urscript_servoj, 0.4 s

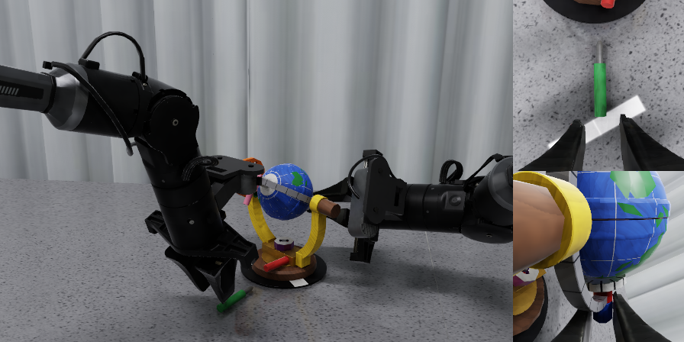R joints 8 116 -73 -75 -58 -6, 470 -67 81, 47 85 -21, 54 -9 84, 13. L joints -42 99 -76 5 52 -15, 309 46 43, 30 -16 -94, -50 -87 -1, 24. Camera -311 -83 391, 94 12 -32, 13 -99 0
servoj([0.1454, 2.0264, -1.2666, -1.3075, -1.0129, -0.1065]) # right
rq_move(222) # right
servoj([-0.7369, 1.7233, -1.3312, 0.0950, 0.9094, -0.2554]) # left
rq_move(194) # left

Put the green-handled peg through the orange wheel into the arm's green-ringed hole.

rq_move(232) # right
servoj([-0.7340, 1.7293, -1.3182, 0.0939, 0.8838, -0.2563]) # left
rq_move(191) # left
